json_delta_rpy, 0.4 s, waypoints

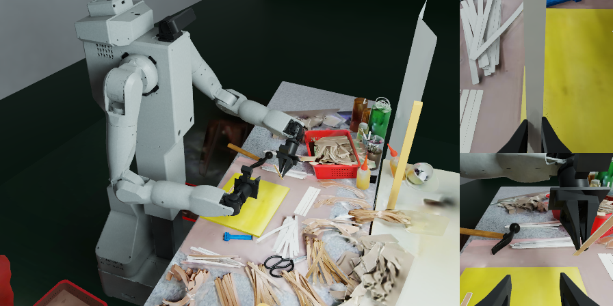R 468 -61 169, 11 99 -5, 99 -11 -1, 39. L 556 56 127, -9 -78 -62, -99 11 0, 11. Camera 884 -1516 1327, -28 78 -56, 94 34 0

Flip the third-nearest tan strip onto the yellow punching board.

{"right": {"position": {"x": 23.8, "y": 22.1, "z": 25.8}, "rotation": {"roll": 15.1, "pitch": -1.9, "yaw": 0.5}}, "left": {"position": {"x": -35.1, "y": -20.3, "z": 30.1}, "rotation": {"roll": -19.9, "pitch": 2.0, "yaw": 0.4}, "grip": 0.00}}
